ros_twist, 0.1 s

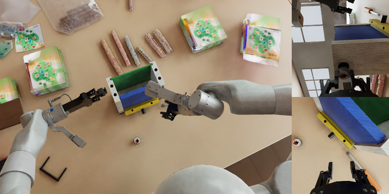R 349 -87 126, 31 29 -90, 77 -63 6, 38. L 467 121 157, 15 -99 0, 0 0 -100, 24. Camera 130 64 1126, 27 -9 -96, -32 -95 0

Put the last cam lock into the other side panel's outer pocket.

right_twist: {linear: {x: -0.128, y: 0.216, z: -0.091}, angular: {x: -0.33, y: 0.33, z: 0.41}}
right_gripper: {position: 0.039}
left_twist: {linear: {x: 0.000, y: 0.000, z: 0.000}, angular: {x: 0.00, y: 0.00, z: 0.00}}
left_gripper: {position: 0.000}
